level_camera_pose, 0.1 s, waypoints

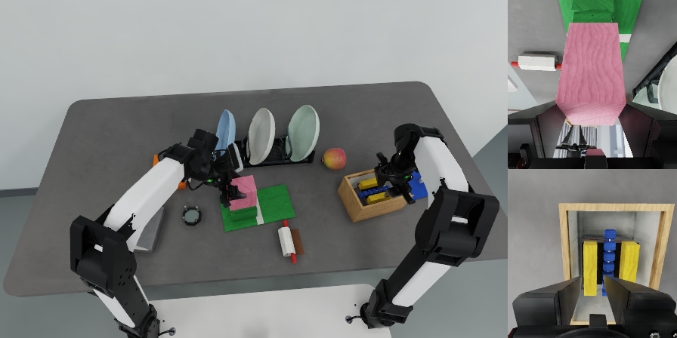R 382 769 429, 0 100 0, -28 0 96, 28. L -40 716 411, 60 79 10, -20 3 98, 52. Camera 878, 0 83 55, 100 1 0
R596692357500600500472500596028 L490679353560579510480503598052

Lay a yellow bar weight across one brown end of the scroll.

R596693357500600500473500596028 L490679353560579510480503598038
